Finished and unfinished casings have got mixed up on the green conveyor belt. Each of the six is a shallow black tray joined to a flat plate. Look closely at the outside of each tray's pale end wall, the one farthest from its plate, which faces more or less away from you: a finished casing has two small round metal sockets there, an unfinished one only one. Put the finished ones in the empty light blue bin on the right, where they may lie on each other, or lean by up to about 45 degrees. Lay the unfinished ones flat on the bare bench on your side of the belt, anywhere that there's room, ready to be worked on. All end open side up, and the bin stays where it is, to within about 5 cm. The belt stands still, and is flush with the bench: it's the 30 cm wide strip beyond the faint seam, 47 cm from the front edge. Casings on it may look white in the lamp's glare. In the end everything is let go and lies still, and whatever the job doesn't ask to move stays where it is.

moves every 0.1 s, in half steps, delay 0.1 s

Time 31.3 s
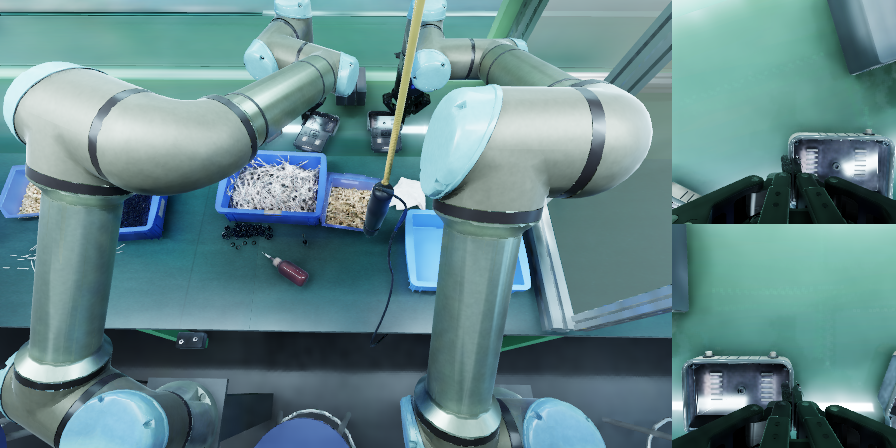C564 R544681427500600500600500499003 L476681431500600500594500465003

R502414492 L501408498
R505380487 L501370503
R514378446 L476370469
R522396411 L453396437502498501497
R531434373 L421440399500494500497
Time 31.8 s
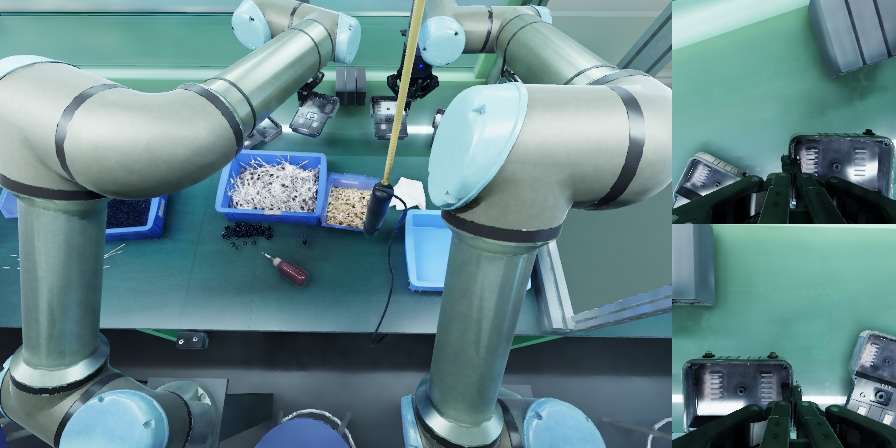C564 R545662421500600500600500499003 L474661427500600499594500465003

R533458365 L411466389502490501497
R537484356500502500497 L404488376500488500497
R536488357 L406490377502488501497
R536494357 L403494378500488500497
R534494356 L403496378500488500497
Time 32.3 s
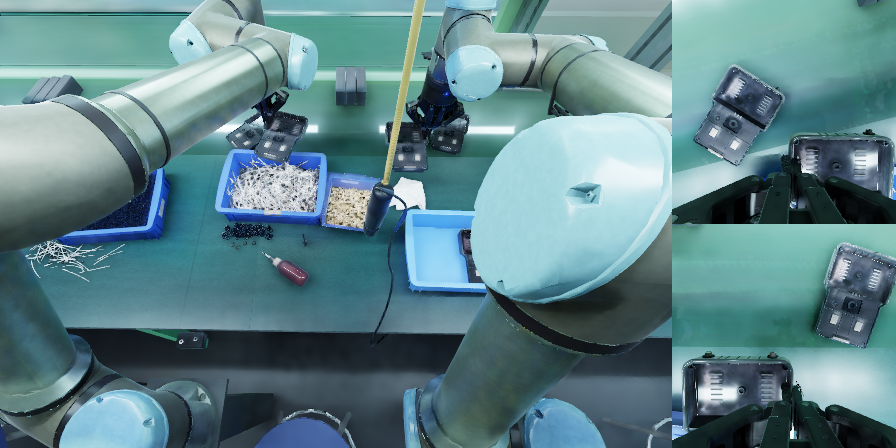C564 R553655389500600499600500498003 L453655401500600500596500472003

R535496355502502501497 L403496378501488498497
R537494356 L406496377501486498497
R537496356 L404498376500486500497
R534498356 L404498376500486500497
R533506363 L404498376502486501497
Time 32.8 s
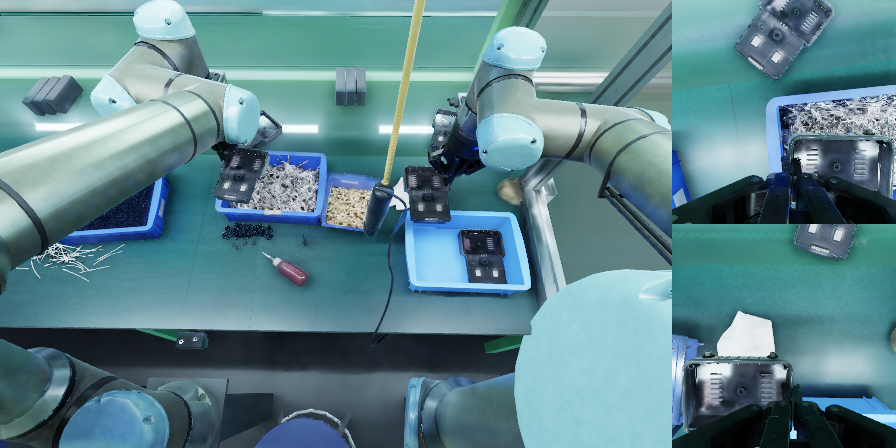C564 R560655355499600499600501497003 L431655372500600499598500482003

R531510369501502498497 L404496376502486501497
R523520405 L406498377502486501497
R516524438 L404502376500488500497
R509518475 L407522380500490500497
R506506490 L409538383500490500497
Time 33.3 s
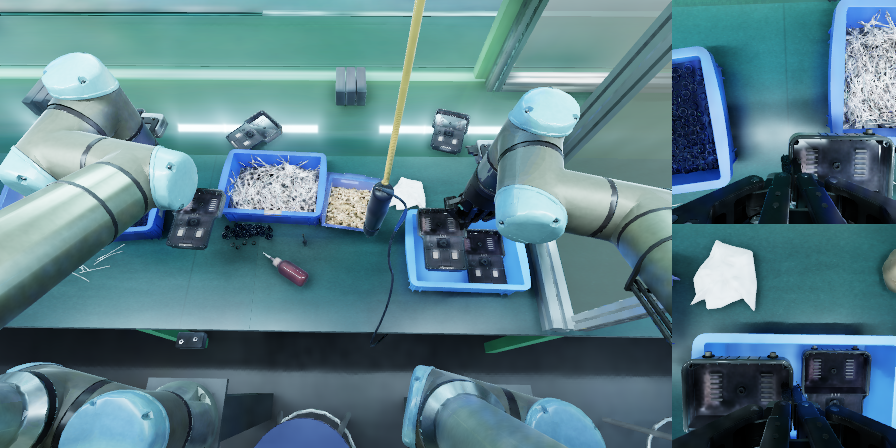C564 R565658333500600500600500496003 L412655346500600500600500492003

L430574408500492500497
L445598431500492500497
L472606464
L487594482
L499568497
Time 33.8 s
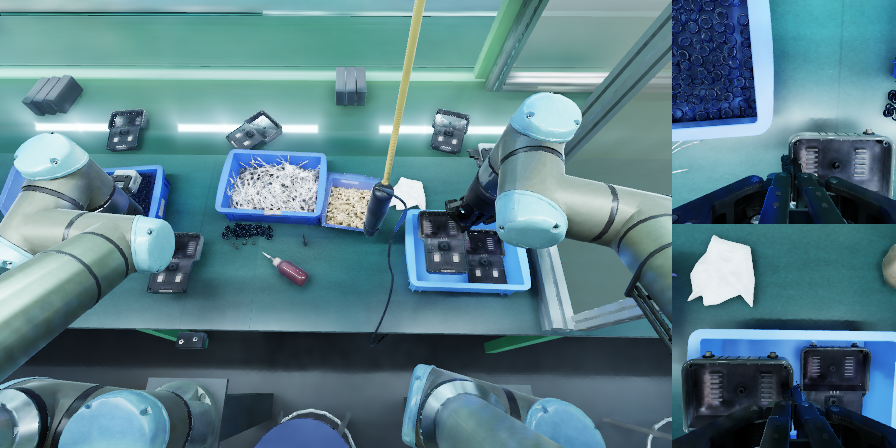C564 R566659332500600500600500496003 L396673327500600500600500498003

L499550497
L500522500
L500510500
hold
hold
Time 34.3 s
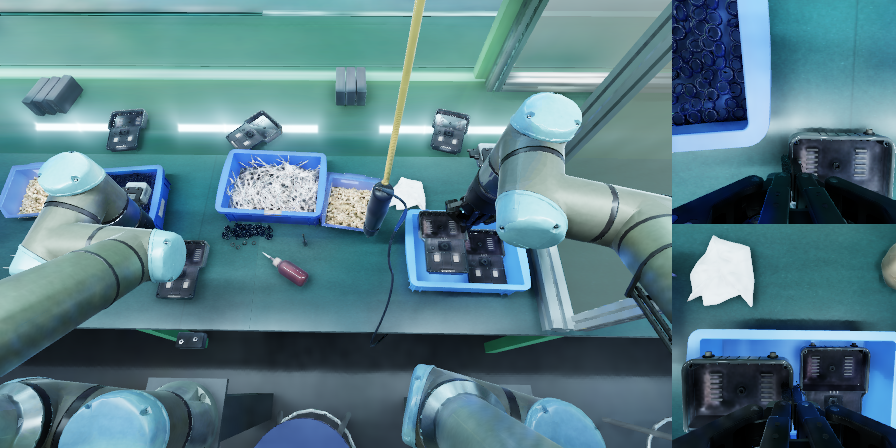C564 R566659332500600500600500496003 L396681326500600499600500498003

R500516500 L500502500500500500514
R500532500 L500502500500500500512
R500560500 L500502500500500500512
R500578500 L500500500
R498578499 L500476500500500500516
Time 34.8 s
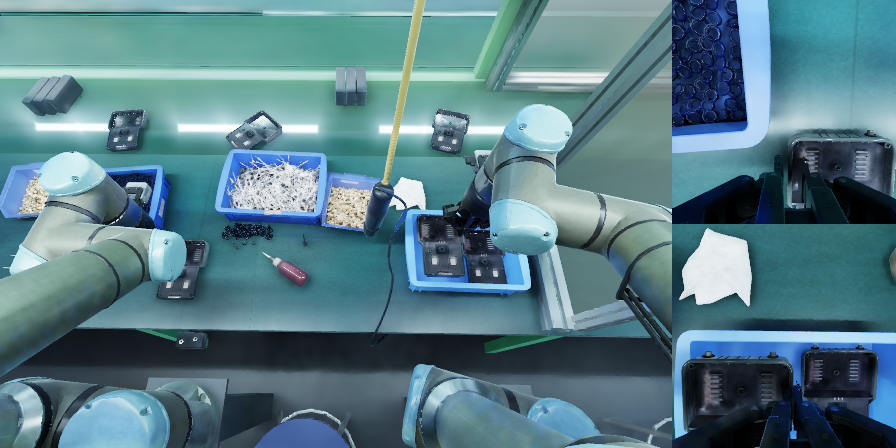C564 R566666332500600500600500496003 L396682326500600500600500498015

R498566499 L500454500500500500516
R500544500 L490408517503500499516
R498532499 L480382532
R500516500500500500514 L455388573502498501500
R498508499500500500510 L438416600500496500500
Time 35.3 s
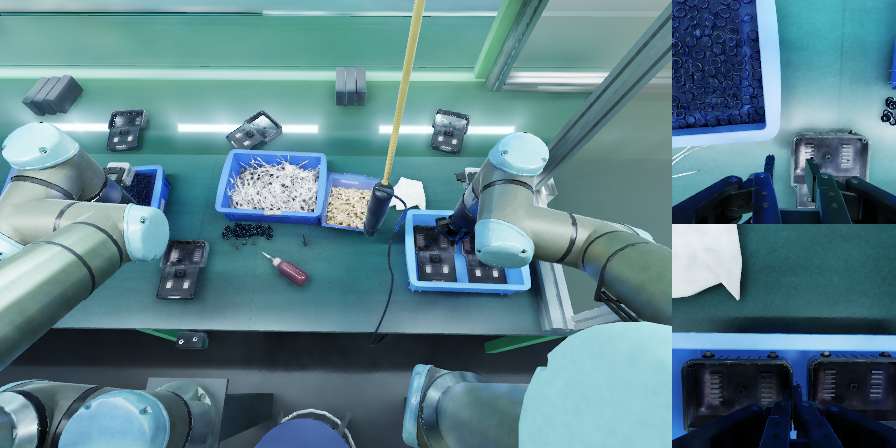C564 R566678332500600500600500496003 L394665330500600500600500498031

R500502500500500500510 L421458626
R498500499 L418478631500496500500
R500480500 L416496634500496500500
R500460500 L415498633500494500500
R500418516500502500518 L415500633500494500500
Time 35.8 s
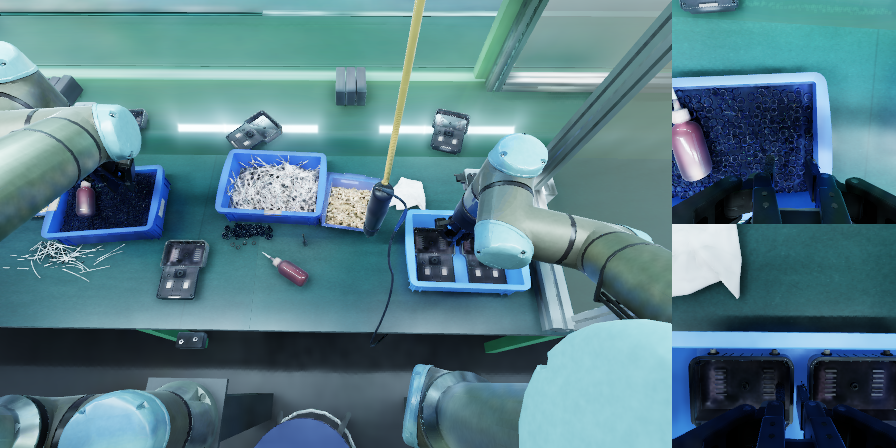C564 R566677332500600500600500496013 L377657359500600500600500502031

R500394532500504500518 L416502634500494500500
R501398576500506500516 L416502634500494500500
R502422608500506500500 L415502633
R501458638500508500500 L415502633498494499500
R500476644500510500500 L415502633
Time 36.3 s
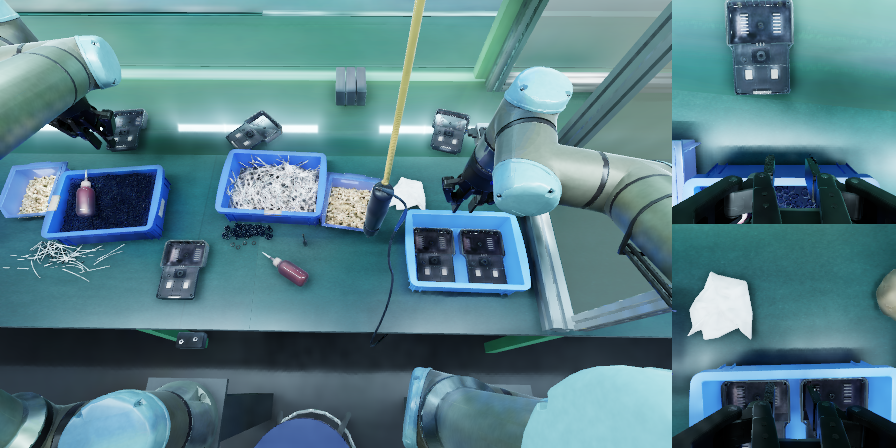C564 R566657347500600500600500492031 L357657390500600500600500506031

R501496647499512502500 L416506632500494500500
R501498647499512502500 L416510632
R499502646500512500500 L422534624499496502500
R498502648500512500500 L427554615
R501502647500512500500 L453568572
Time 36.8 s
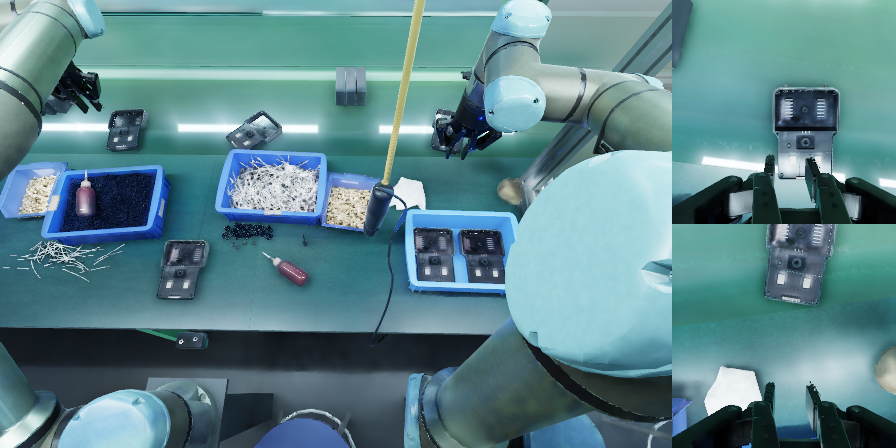C564 R567655380500600500598500483031 L339660420500600500600500509031

R501502647499512502500 L472564537500498500500
R499508646500512500500 L493538508
R499516646500512500500 L496518503
R500538632500510500500
R500556619499508502500
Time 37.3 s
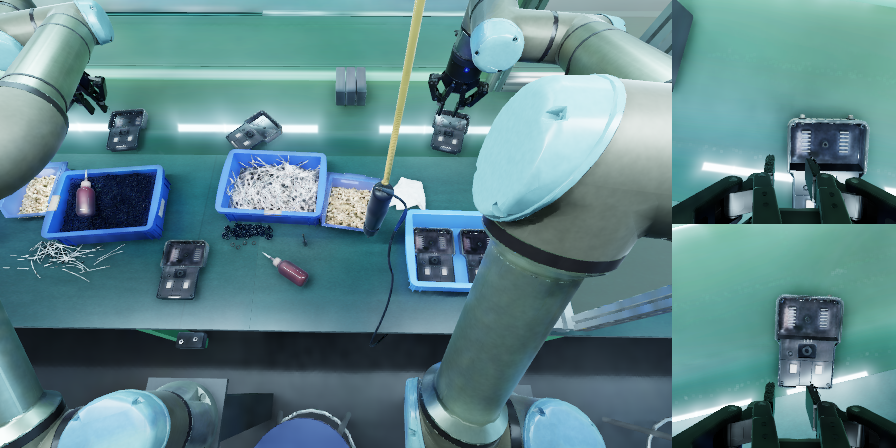C564 R568656411500600501597500474031 L334669428500600500599500510031

R498564574
R497558539
R496536507
R496518503
R497504498
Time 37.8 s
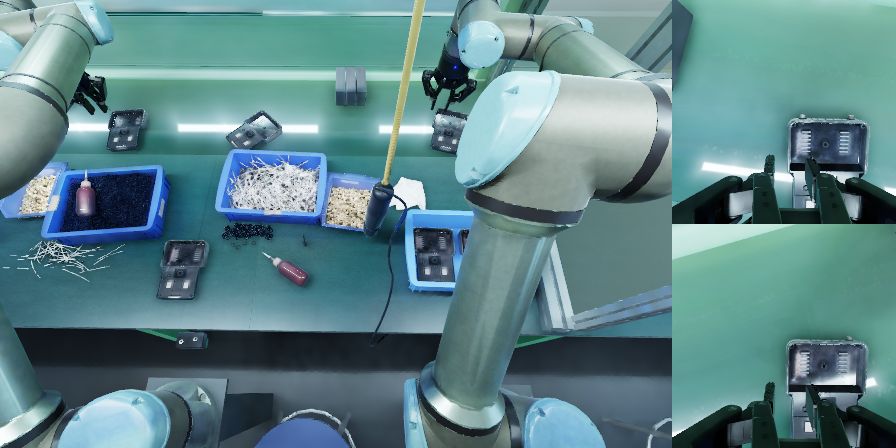C564 R568668427500600500596501470031 L334670428500600500599500510031

hold
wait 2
R499512513 L498514508
R503526524 L498528515
R504550523 L498552515
R501566510 L501564507
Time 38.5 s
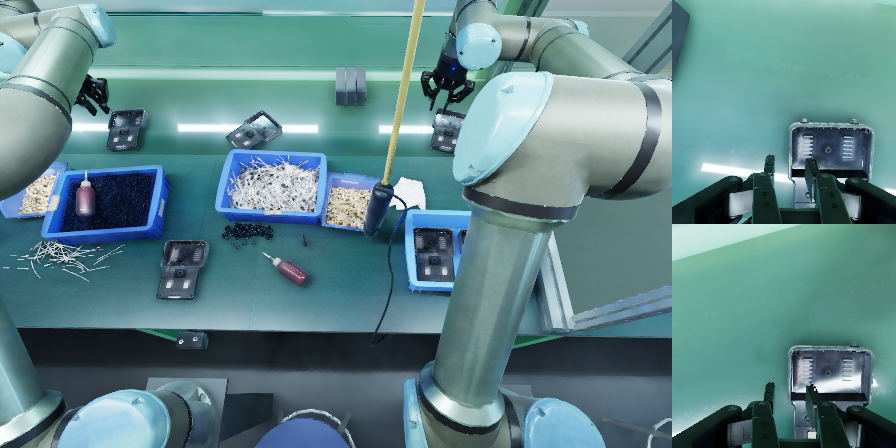C564 R568671430499600500596501471031 L334673429500600500599500511031

R500560500 L502556501
R501544498 L503540499
R500520500498502499469 L502520501500502500469
R500512500498502499469 L502512501500502500469
R500504500498500499471 L502504501498502499470
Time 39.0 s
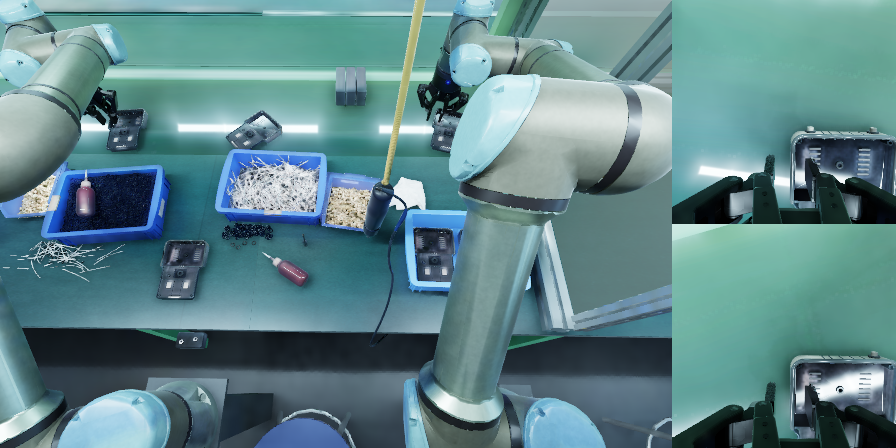C564 R568681430499600500596501470029 L334682429500600500599500511031

R501502498500500500488 L502504501498500499486
L502502501
R500500500 L502500501
R500480500 L503478499
R501460498 L503456499
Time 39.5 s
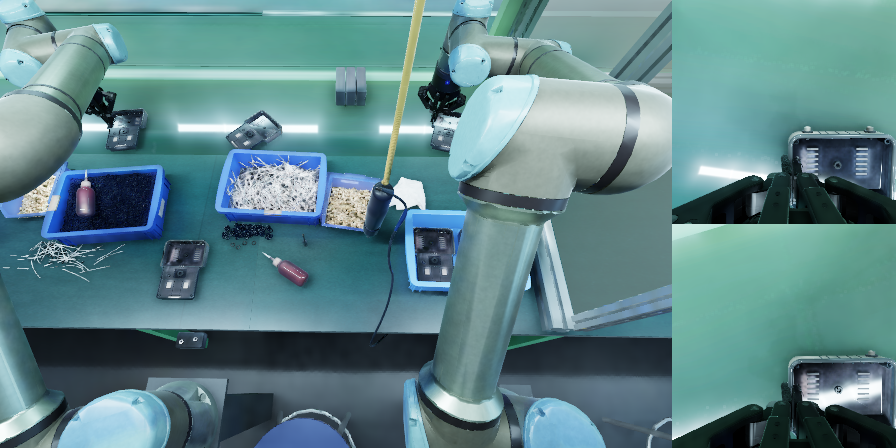C564 R568681430500600500595500470003 L334682429500600500599500510003

R499430472500496500497 L534428501
R498414446503492499497 L567416503
R494434396503482499497 L615438502
R492464370500476500497 L637464500500502500497
R492490349500470500497 L655486501502504501497
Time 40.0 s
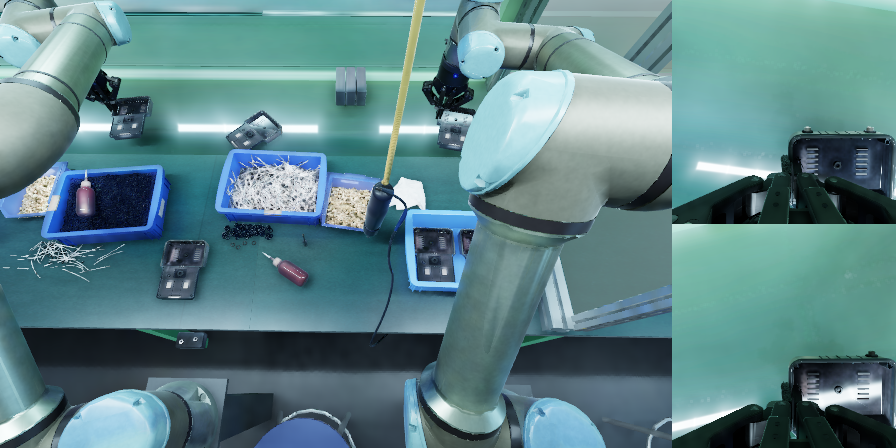C564 R567668417500600500597500477003 L348670429500600499600500510003

R493496352500468500497 L653488500
R494512362503472499497 L655492501502504501497
R494522375503478499497 L653492500500504500497
R497546423500490500497 L655494501500506500497
R501560462 L653494500
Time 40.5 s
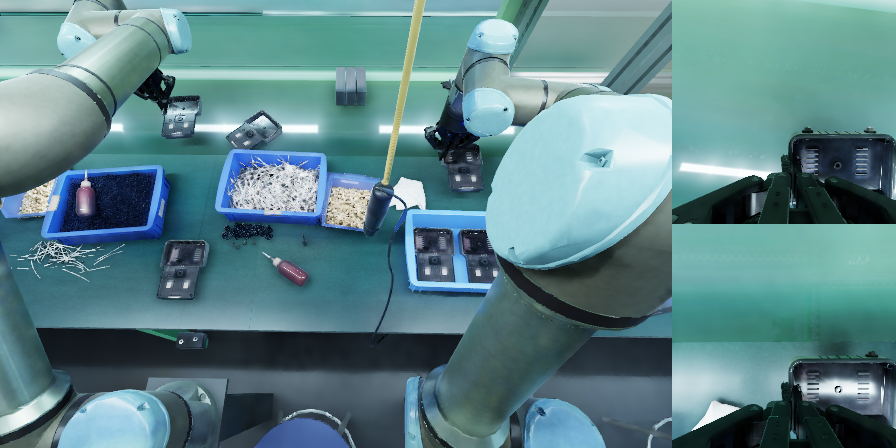C564 R565671386500600500600500498003 L383669429500600499600500507003

R503556495 L655494501501504498497
R502542497 L656494499501504498497
R502520501 L656494499500506500497
R502510501 L656494499
L653494500500504500497
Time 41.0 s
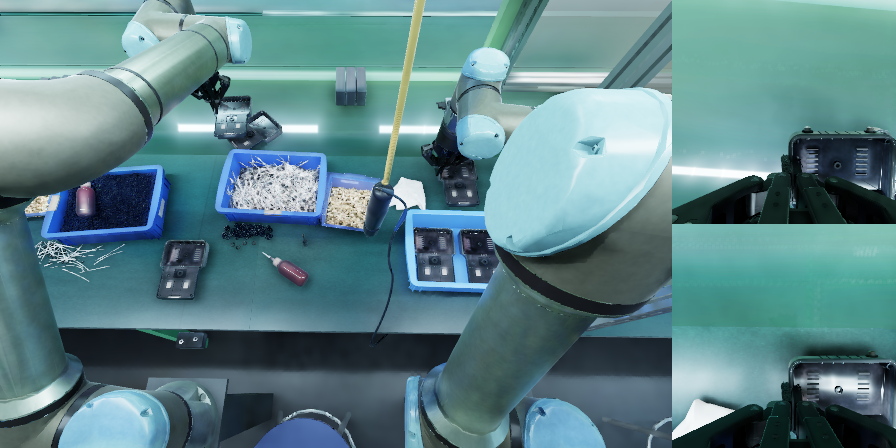C564 R565680383500600499600500498003 L418669429500600499600500503003

L655494501500504500497
L655494501500506500497
L656498499
L654500498
L656502499500502500497
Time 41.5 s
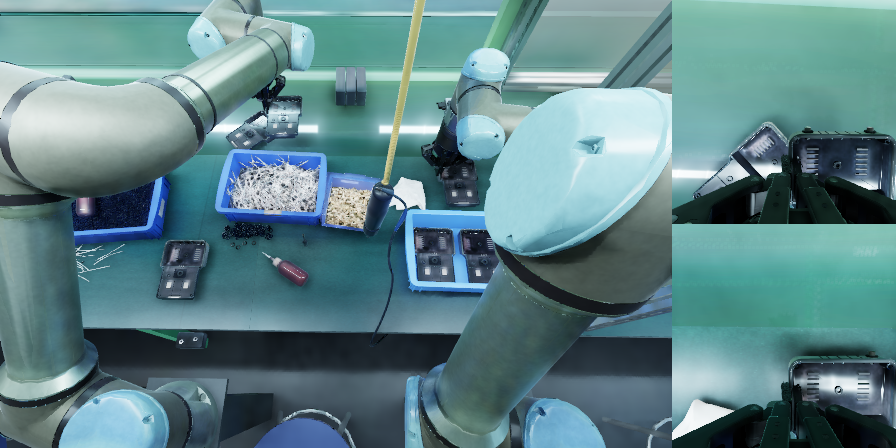C564 R565681383500600499600500498003 L454668429500600499600500500003

L646514501
L637522500500504500497
L590546499
L551562499
L513560501
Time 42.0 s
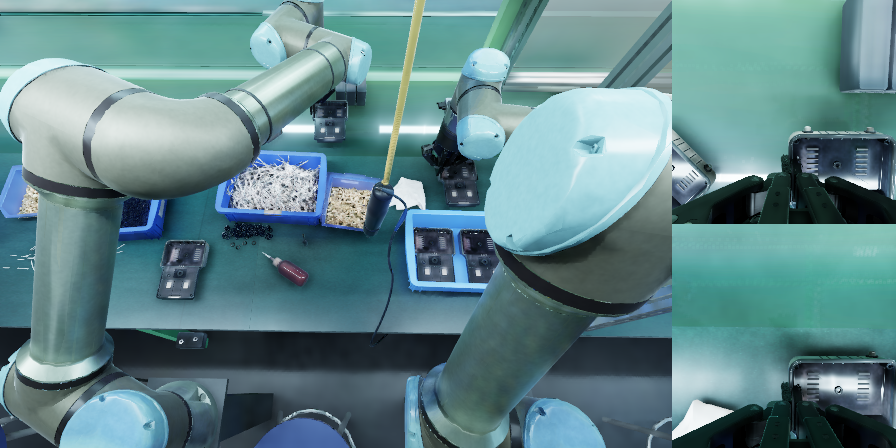C564 R565681383500600499600500498003 L482674429500600500600500498003

L507546499
L500522500
L500510500
hold
hold
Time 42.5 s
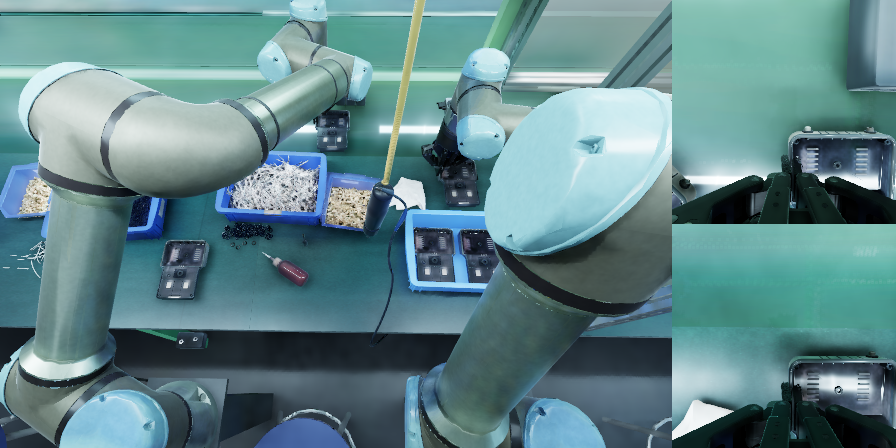C564 R565681383500600499600500498003 L483682428500600500600500498003

R500500500502500501514 L502500501500500500514
R500502500502500501512 L502500501500500500512
R499502497500500500512 L502500501500500500512
R499498497 L500498500
R499476497500500500515 L500478500
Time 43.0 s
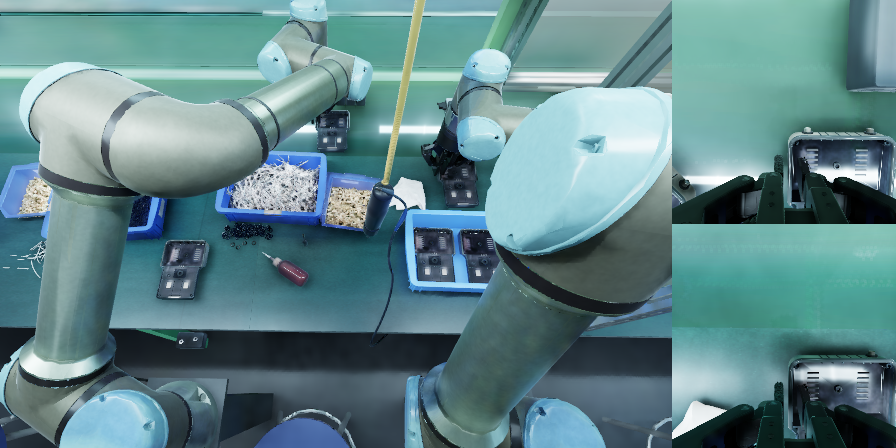C564 R565681383499600500600501498015 L483682429500600500600500498015

R499454502500500500516 L500458500
R469428524503500499514 L475426488500516500516
R440420547 L447410475503534499516
R399440575507500499500 L410430457501562498516
R385466587509500500500 L393462450500580500500
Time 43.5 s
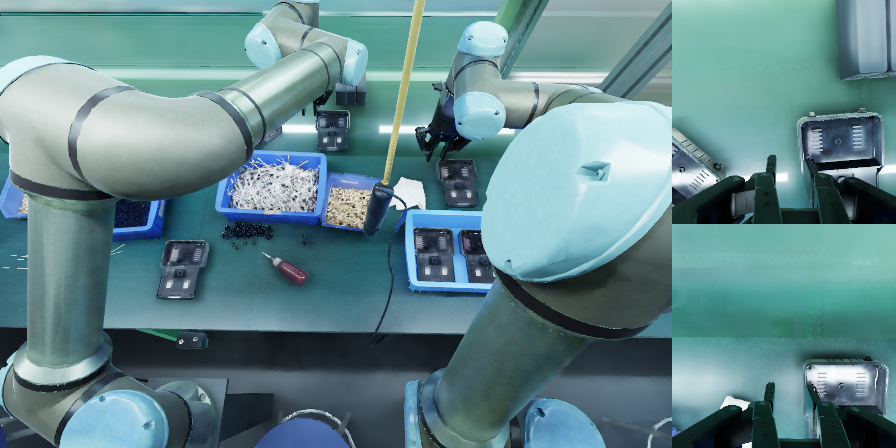C564 R558668389500600501600500498030 L477670425500600500599500484029

R371494593509500500500 L384492445500586500500
R372498596509500500500 L386496446502584501500
R370504595510500499500 L411506458503558499500
R372504596512500500500 L438512472500536500500
R374506590509500500500 L474510490500512500500
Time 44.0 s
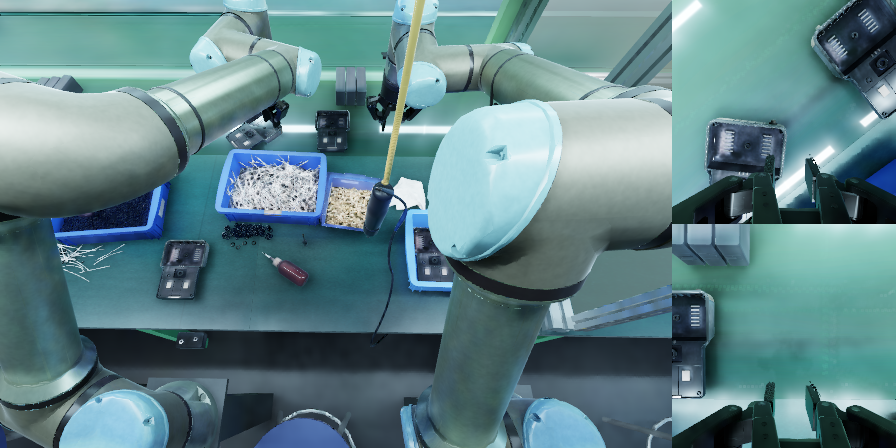C564 R529665410500600509600500498030 L454669414500600500573500432031

R380508589507500499500 L489502496
R410516564 L500496500
R435518547 L500496500
R471514518
R486508508
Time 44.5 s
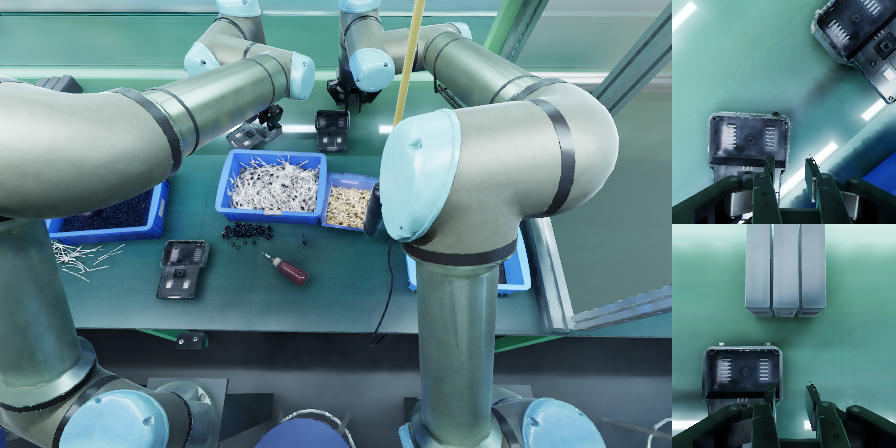C564 R508667426500599513600500498030 L452670413500600500571500429031

R501504498
R501504498
R501504498
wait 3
R498516508502498501500 L507512508500502500500
R494530515 L515526515500506500500
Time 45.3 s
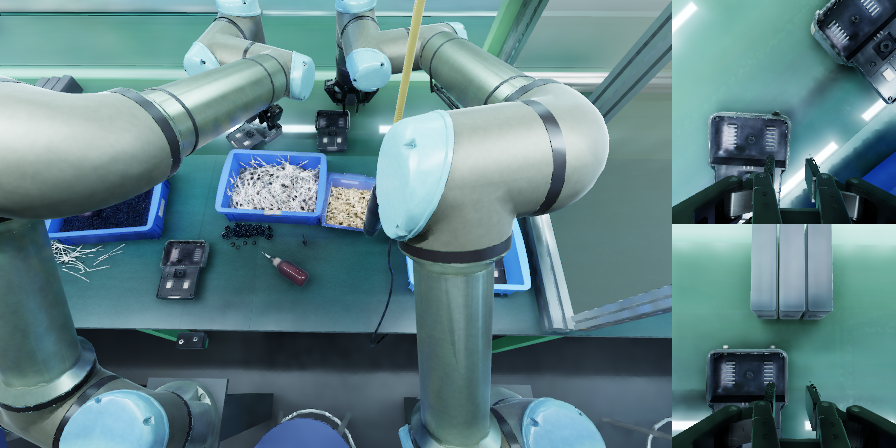C564 R507668427500599513600500498030 L452669413500600500571500429031

R495554513 L515552515500508500500
R497564505 L508568507500508500500
R497554501 L500562500
R498538499 L498544499
R498518499500500500470 L500524500498500499469
